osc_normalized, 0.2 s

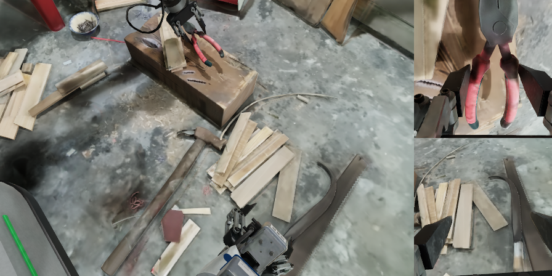R 442 -279 266, 76 6 -64, 8 -100 0, 84. L 677 234 168, 31 -24 -92, 94 -9 34, 49. Camera 310 -242 793, 26 30 -92, 77 -64 0

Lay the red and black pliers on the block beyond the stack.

[0.000, 0.000, 0.000, 0.000, 0.000, 0.000, -0.68, 0.012, -0.007, -0.053, -0.001, 0.000, -0.006, 0.87]
